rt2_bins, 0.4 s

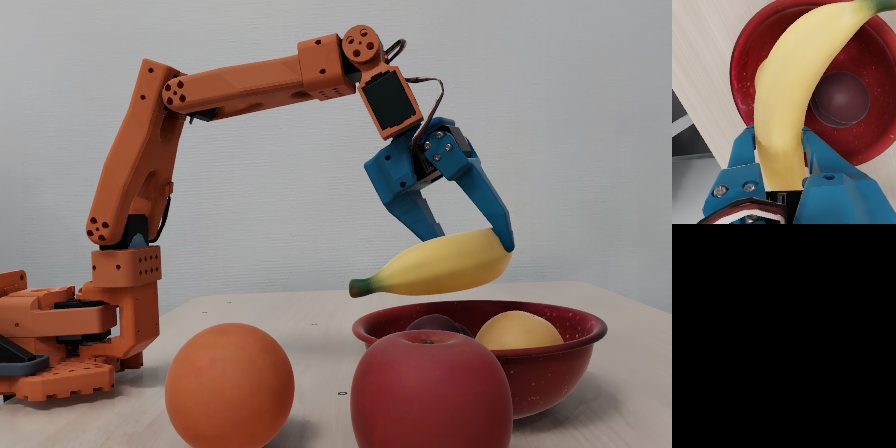R 294 -51 103, 40 -8 -91, -84 38 -40, 32. Camera 225 -461 138, -6 100 -3, 100 6 -5

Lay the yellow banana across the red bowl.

0 125 119 127 128 131 119 255
